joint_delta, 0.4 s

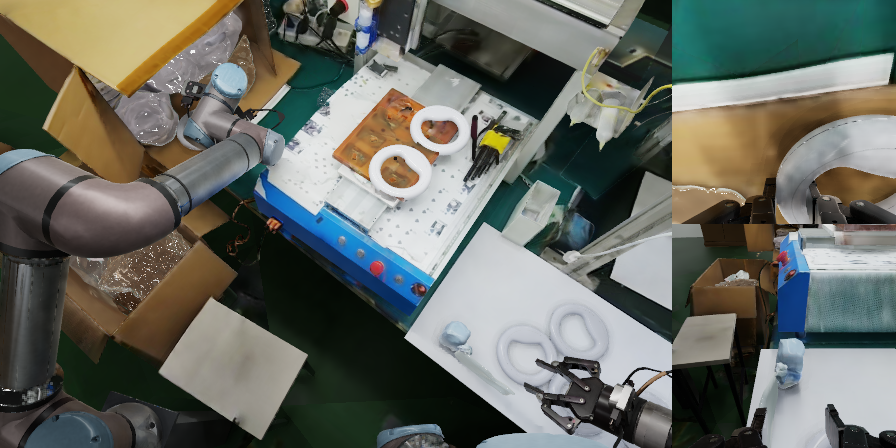R joints 21 -84 121 -83 -59 29, 351 -461 133, 26 74 -62, 94 -34 -1, 49. L joints 81 -40 73 -134 -60 -67, 827 449 33, 25 47 -85, -88 47 0, 26. Camera 186 -100 994, 39 11 -91, 28 -96 0

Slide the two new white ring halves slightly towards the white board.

R500500500500500500499 L494499500504500494474
